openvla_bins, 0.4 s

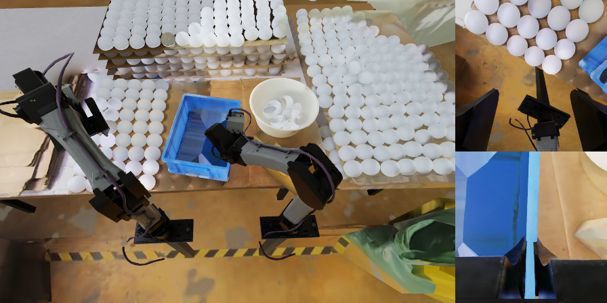R 19 -35 946, 10 -39 91, 99 13 -5, 7. L -412 -38 706, -24 10 97, 85 -45 26, 87. Camera 911, 1 -49 -87

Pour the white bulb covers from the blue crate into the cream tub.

127 126 127 131 127 129 57 128 128 128 128 128 128 255
